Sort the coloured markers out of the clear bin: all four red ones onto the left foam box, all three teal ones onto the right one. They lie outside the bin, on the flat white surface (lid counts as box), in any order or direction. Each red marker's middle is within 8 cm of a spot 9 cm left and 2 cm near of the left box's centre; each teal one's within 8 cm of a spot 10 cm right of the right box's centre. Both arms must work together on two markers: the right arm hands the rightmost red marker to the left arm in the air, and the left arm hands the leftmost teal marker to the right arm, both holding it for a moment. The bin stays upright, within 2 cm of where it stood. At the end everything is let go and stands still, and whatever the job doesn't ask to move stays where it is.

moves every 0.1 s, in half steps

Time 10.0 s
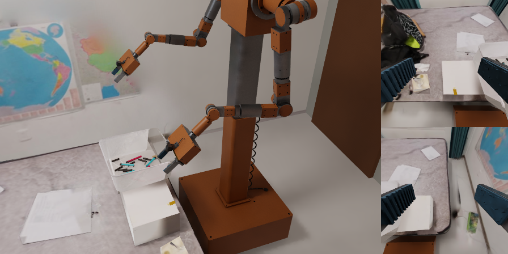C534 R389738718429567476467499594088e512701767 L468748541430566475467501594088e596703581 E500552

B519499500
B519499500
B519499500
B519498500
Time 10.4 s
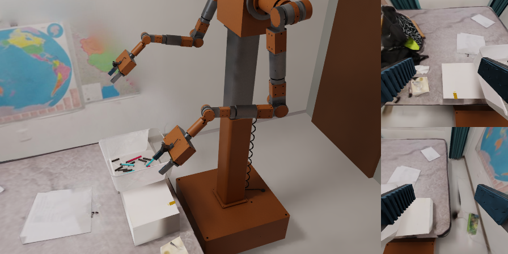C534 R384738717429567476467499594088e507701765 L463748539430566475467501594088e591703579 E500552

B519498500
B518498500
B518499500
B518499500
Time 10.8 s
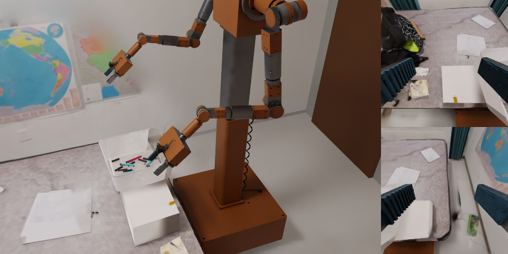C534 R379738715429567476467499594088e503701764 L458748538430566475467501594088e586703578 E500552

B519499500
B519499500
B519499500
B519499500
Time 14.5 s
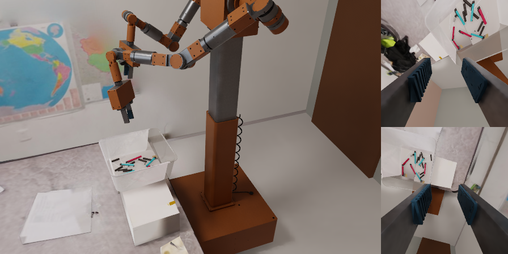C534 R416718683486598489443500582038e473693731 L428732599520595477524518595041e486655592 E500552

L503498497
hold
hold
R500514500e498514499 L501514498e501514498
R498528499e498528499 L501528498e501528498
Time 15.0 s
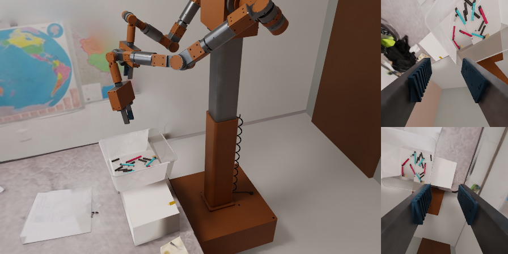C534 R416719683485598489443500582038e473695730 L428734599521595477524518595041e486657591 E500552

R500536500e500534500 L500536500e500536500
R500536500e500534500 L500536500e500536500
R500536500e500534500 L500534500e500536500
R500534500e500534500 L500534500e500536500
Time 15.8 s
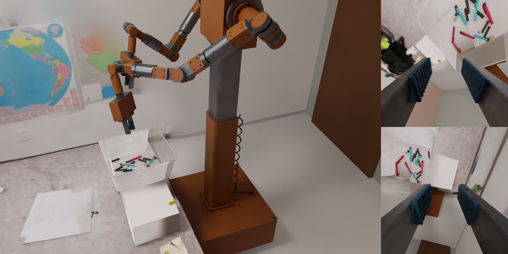C534 R416734683486598490443500582038e472709730 L428748599521595477525518595041e486671591 E500552

R500534500e500534500 L502536501e500534500
R500534500e500534500 L500534500e500534500
R500536500e500536500 L500534500e500534500
R500536500e500536500 L500536500e500536500
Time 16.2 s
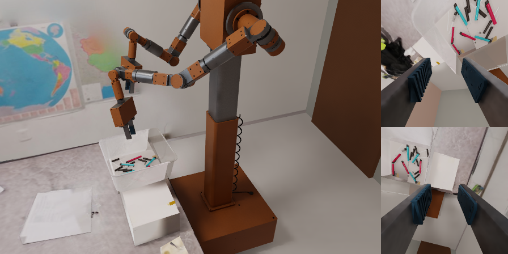C534 R416740683486598490443500582038e472716730 L428755599521595477525518595041e486678591 E500552

R502534501e500534500 L500534500e500534500
R500534500e500534500 L500534500e500534500
R500536500e500534500 L500534500e500536500
R500536500e500534500 L500536500e500536500
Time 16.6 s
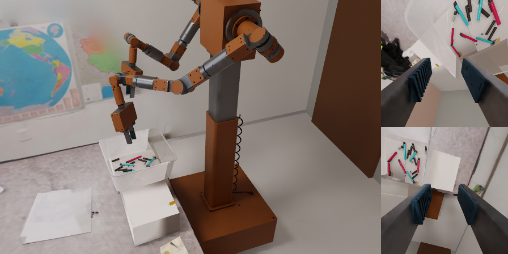C534 R416747683486598490443500582038e472723730 L428762599521595477525518595041e486685591 E500552

R500536500e500534500 L500536500e500536500
R500536500e500534500 L500534500e500536500
R500534500e500534500 L500534500e500536500
R500534500e500534500 L500536500e501536498
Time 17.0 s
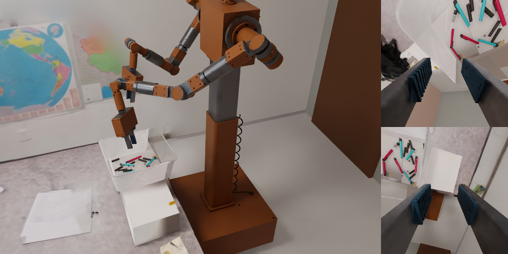C534 R416755683486598490443500582038e472730730 L428769599521595477525518595041e486692591 E500552

R500536500e500534500 L500536500e501534498
R500536500e500534500 L500534500e500536500
R500534500e500534500 L500534500e500536500
R500534500e500534500 L500536500e500536500
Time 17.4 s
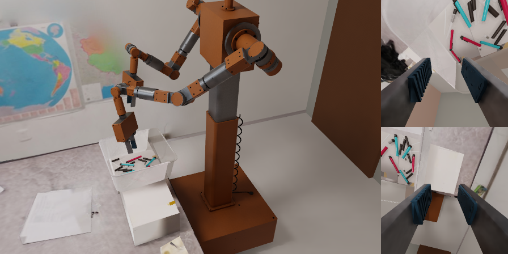C534 R416762683486598490443500582038e472737730 L428776599521595477525518595041e486699591 E500552

R500536500e500534500 L500534500e500534500
R500536500e500534500 L502534501e500536500
R502534501e500534500 L500534500e500536500
R502534501e500534500 L500536500e500534500
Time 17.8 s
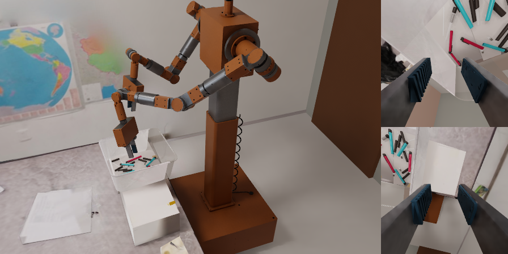C534 R416768683486598490443500582038e472744730 L428783599521595477525518595041e486706591 E500552

R500536500e500534500 L500536500e500534500
R500536500e500534500 L500534500e500534500
R500536500e500534500 L500534500e500536500
R500534500e501534498 L500534500e500536500
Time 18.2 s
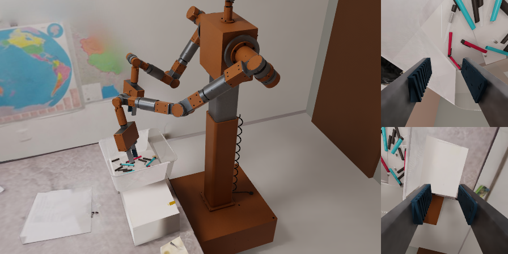C534 R416775683486598490443500582038e472751730 L428790599521595477525518595041e486713591 E500552

R500534500e501534498 L500534500e500536500
R500536500e500534500 L500536500e500536500
R500536500e500534500 L500536500e501536498
R500534500e498534499 L500534500e501536498
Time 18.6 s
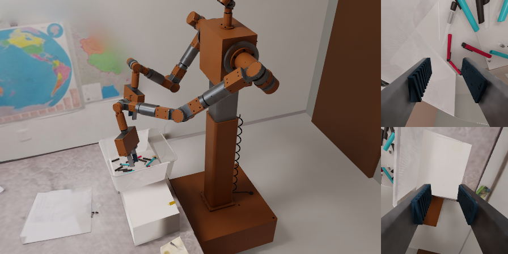C534 R416783683486598490443500582038e472758730 L428797599521595477525518595041e486720591 E500552

R500534500e500534500 L500534500e500536500
R500524500e500522500 L500522500e500522500
R500512500e500510500 L500510500e500510500
R500506500e498506499 L500506500e500506500
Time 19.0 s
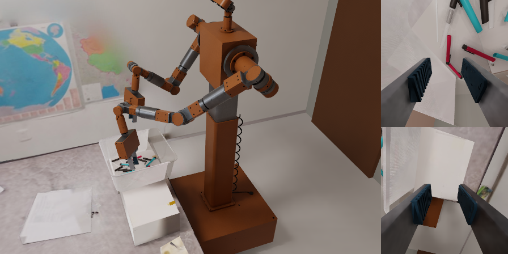C534 R416786682485598489443500582038e473762730 L428801598521595477524518595041e486724591 E500552

R500504500e498506499 L502506501e501508498
R502506501e499508497 L500506500e501510498
R500506500e497510497 L500506500e499512497
R498506499e498508499 L500506500e501510498
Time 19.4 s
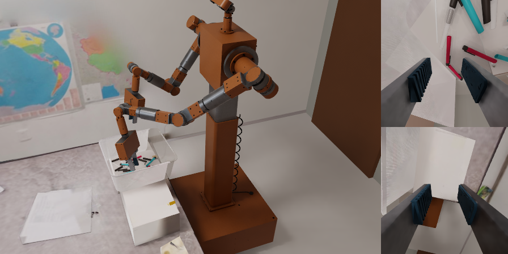C534 R416787683486598490443500582038e473763730 L428802598521595477524518595041e486725591 E500552

R500504500e498506499 L500504500e500506500
R502506501e498508499 L500506500e501508498
R500506500e498508499 L500506500e499510497
R500506500e497510497 L500504500e499512497
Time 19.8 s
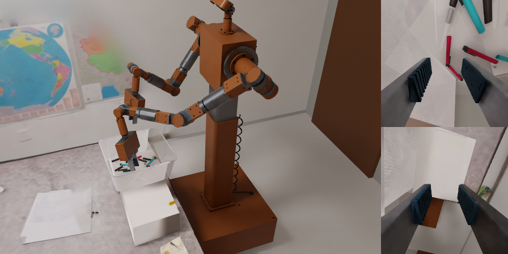C534 R416788683486598490443500582038e473764730 L428803598521595477524518595041e486725591 E500552

R500508500e501508498 L500506500e501510498
R500506500e498506499 L500506500e501508498
R501506498e498508499 L500506500e501510498
R500506500e497508497 L500504500e501512498
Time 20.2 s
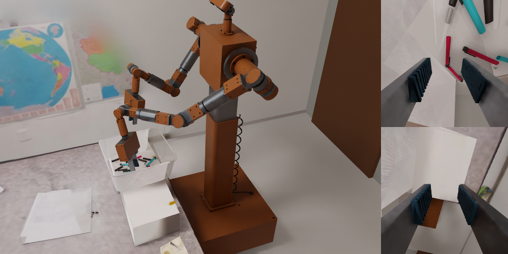C534 R416790683486598490443500582038e473765730 L428804598521595477525518595041e486726591 E500552

R502508501e500508500 L500506500e501508498
R502504501e498506499 L502506501e501506498
R500504500e498506499 L500506500e501508498
Re497506497 Le500508500
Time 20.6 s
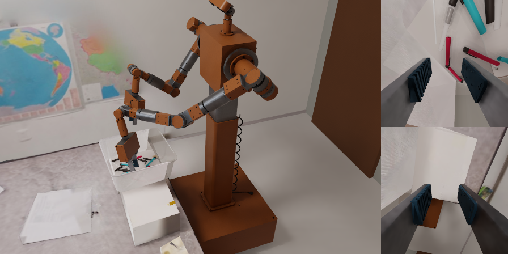C534 R416790682486598490443500582038e473765730 L428805598521595477524518595041e486727591 E500552

Re497506497 Le501508498
Re500504500 Le501504498
Re500500500 Le501500498
Re500500500 Le500500500
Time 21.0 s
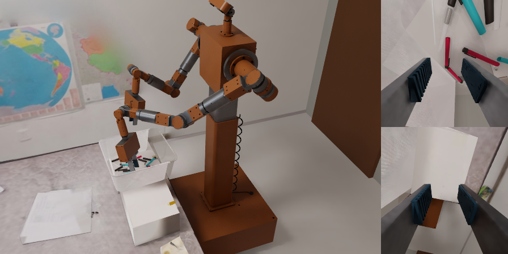C534 R416791683486598490443500582038e473766730 L428805599521595477525518595041e486728591 E500552

hold
hold
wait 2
L503506499500500500477
L507512498500502500477
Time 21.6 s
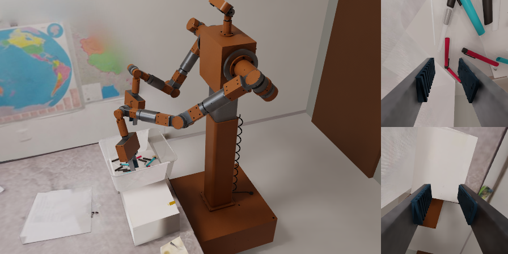C534 R416791683486598490443500582038e473766730 L428805599521595477525518595027e487729591 E500552

L514524497500502500487
L517534493
L519542490501502498500
L519546490
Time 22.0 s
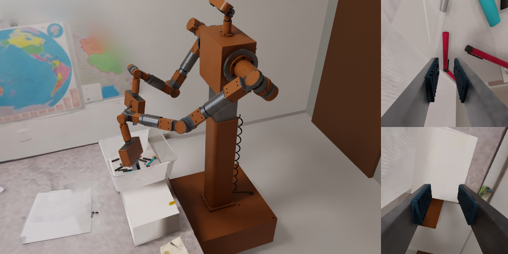C534 R416791683486598490443500582038e473766730 L432813597521595477526517595020e490733589 E500552

L516544491
L512540490
L509528493
L504516495
